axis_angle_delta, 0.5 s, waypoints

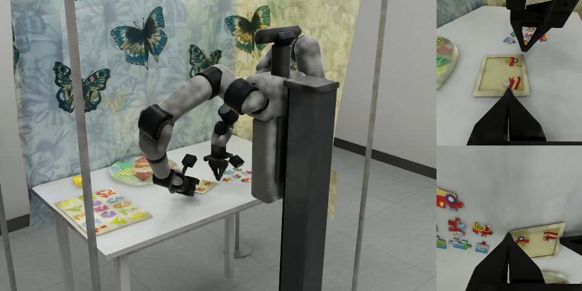R 282 8 26, 0 2 -100, -16 99 1, 0. L 281 126 16, 31 -79 -53, -94 -35 -3, 0. Camera -1113 1165 818, 72 -60 -34, -64 -77 0

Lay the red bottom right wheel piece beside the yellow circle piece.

right position: 1.2 3.3 -1.0; rotation: -0.05 0.01 1.00 11.0
left position: -1.1 0.7 -1.6; rotation: 0.73 0.68 -0.04 3.0
